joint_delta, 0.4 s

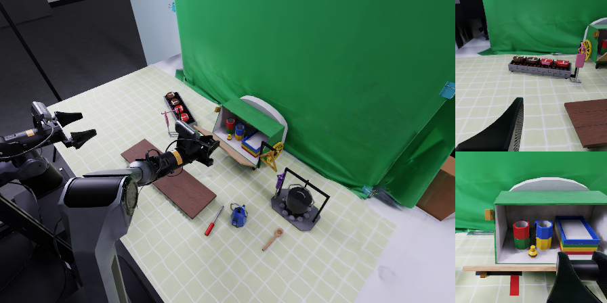R joints 50 119 -66 64 -55 -37, 450 -26 146, 98 1 -20, 1 -100 1, 26. L joints 4 0 2 -12 15 15, 181 297 168, 98 1 -19, 1 -100 -3, 100. Camera 125 -444 698, 45 48 -75, 74 -68 0

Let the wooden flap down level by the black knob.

R539527565515490567474
